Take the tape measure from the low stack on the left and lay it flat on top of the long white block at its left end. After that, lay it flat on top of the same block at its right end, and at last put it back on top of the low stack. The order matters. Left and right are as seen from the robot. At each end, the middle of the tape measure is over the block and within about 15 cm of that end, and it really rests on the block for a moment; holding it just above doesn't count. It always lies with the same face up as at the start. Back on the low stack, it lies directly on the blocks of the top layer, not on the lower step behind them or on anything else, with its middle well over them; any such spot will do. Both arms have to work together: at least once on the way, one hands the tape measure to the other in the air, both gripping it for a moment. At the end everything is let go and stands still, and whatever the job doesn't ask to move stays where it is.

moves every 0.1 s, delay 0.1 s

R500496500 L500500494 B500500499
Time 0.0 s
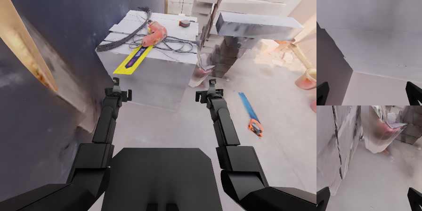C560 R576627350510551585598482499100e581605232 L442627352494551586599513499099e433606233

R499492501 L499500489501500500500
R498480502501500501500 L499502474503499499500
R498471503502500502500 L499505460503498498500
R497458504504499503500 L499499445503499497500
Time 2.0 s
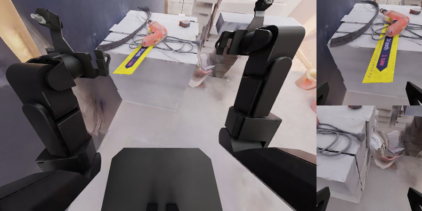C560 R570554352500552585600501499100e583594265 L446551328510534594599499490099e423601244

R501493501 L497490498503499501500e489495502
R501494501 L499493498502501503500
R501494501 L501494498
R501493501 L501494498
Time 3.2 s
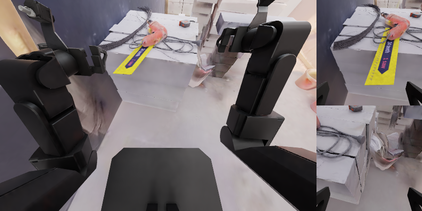C560 R570553352500551586600500500100e584593267 L445548328509532594600500490099e421600246

R501478501e499480499 L500479500e502480497
R501476499e499474497 L500479499e502475494
R500477500e499475498 L500481499e502476495
R500480500e499478498 L499483499e502479494
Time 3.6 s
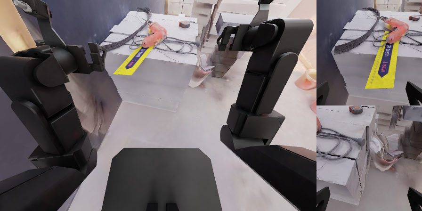C560 R570551352500550587600500500100e584593267 L445546328509530595600501490099e421599247

R501483499e499481498 L500487499e502482495
R501486499e499484498 L499490499e502485495
R500489500e499487498 L499493499e502488495
R500492500e499490498 L499496499e502491495
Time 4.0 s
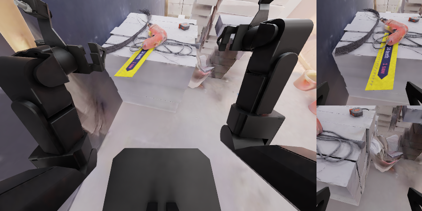C560 R570552352500551586600500500100e584593267 L445547328509532594600500490099e421600247

R500494500e499494497 L500496500e502494494
R500497500e498496495 Le502495492
Re498496495 Le502496491
Re498496495 Le502496491
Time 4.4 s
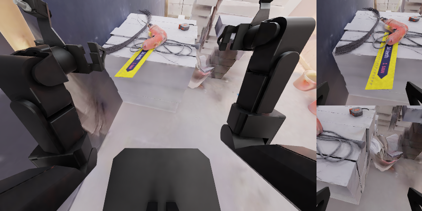C560 R570551352500551586600500500100e585592268 L445546328509532594600500490099e421599247

B502495503
B505491506
B507487509
B509483510
B510482512
B510482512
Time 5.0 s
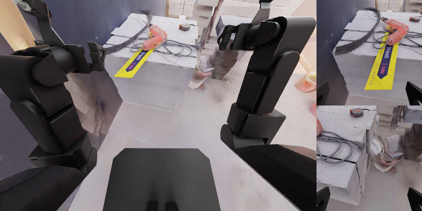C560 R570551352500551586600500500100e584592268 L445546328509532594600500490099e420599248

B510482512
B509482512
B509482511
B509482511
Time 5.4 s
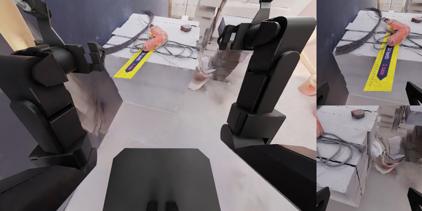C560 R570551352500551586600500500100e584592268 L445546328509532594600500490099e420599248

B510482511
B510482512
B510482512
B510482512
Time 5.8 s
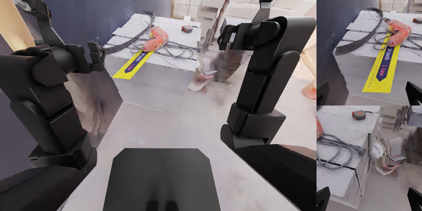C560 R570551352500551586600500500100e584592268 L445546328509532594600500490099e420599248

B510482512
B510482512
B510482512
B510482512
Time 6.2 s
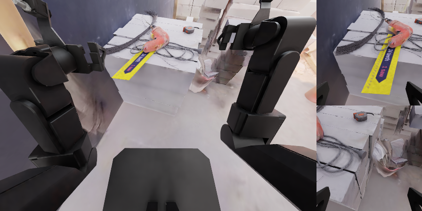C560 R570551352500551586600500500100e584592268 L445546328509532594600500490099e420599248

B510482512
B509482512
B509482512
B509482511
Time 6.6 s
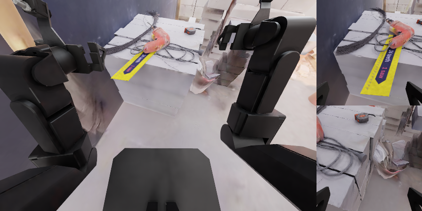C560 R570551352500551586600500500100e584592268 L445546328509532594600500490099e420599248

B510482511
B510482512
B510482512
B510481512
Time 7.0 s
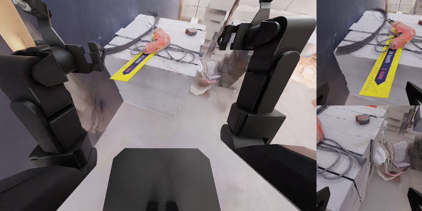C560 R570551352500551586600500500100e584592268 L445546328509532594600500490099e421599248

B510481512
B510481512
B510482512
B510482512
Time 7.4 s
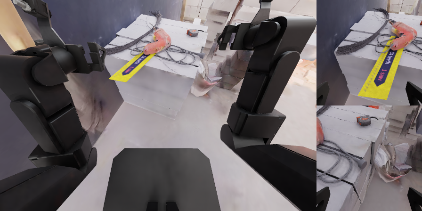C560 R570551352500551586600500500100e584592268 L445546328509532594600500490099e420599248

B509482511
B509482511
B509482512
B510482512
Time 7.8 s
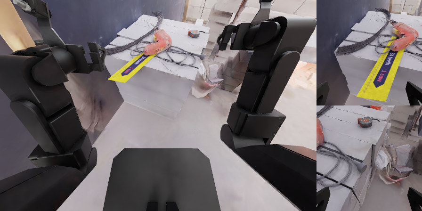C560 R570551352500551586600500500100e584592268 L445546328509532594600500490099e420599248

B510482512
B510482512
B510482512
B509482512
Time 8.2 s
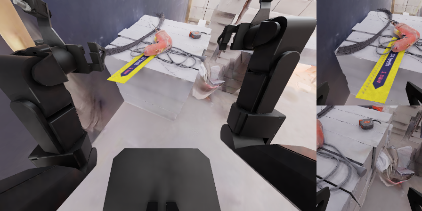C560 R570551352500551586600500500100e584592268 L445546328509532594600500490099e420599248

B509482512
B509481512
B510481511
B510481511
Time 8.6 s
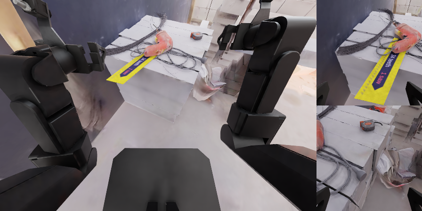C560 R570551352500551586600500500100e584592268 L445546328509532594600500490099e420599248

B510482511
B510482512
B510482512
B509482512
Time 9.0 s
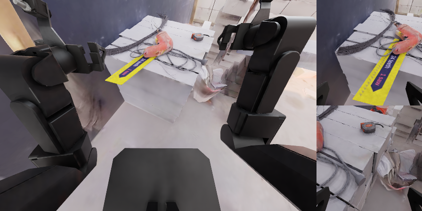C560 R570551352500551586600500500100e584592268 L445546328509532594600500490099e421599248

B509482512
B509482512
B510482512
B510482512
